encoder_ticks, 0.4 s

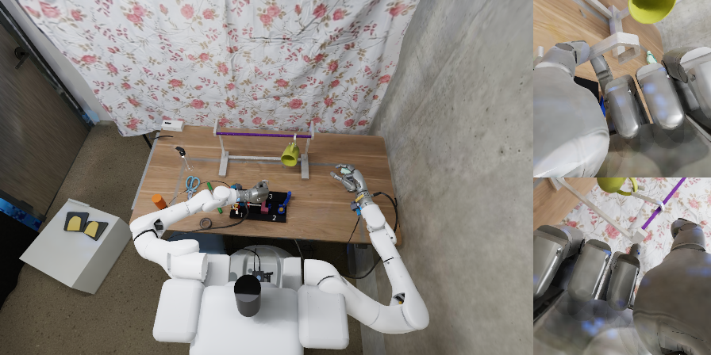R joints -113 -58 44 -126 49 -4 1, 488 -317 348, 42 86 -28, -82 49 30, 43, tips -65 -135 238, -61 -188 238, -29 -143 139, -8 -144 135, 11 -149 126. L joints 17 60 67 -118 126 -16 14, 520 10 136, 94 -14 -32, -13 -99 5, 2, tips -57 160 215, -58 172 217, -33 154 124, -12 156 120, 8 162 113. Camera -193 -43 1420, 51 2 -86, 5 -100 0
767,1384,2544,615,2603,2004,2060,43,-65,-135,238,-61,-188,238,-29,-143,139,-8,-144,135,11,-149,126,2239,2727,2812,708,3479,1870,2208,2,-57,160,215,-58,172,217,-33,154,124,-12,156,120,8,162,113

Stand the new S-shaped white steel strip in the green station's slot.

767,1384,2544,615,2603,2004,2060,45,-65,-135,237,-61,-188,238,-29,-143,139,-8,-144,134,11,-149,126,2243,2720,2818,724,3491,1882,2219,0,-57,160,215,-58,172,217,-33,154,124,-12,156,120,8,162,113
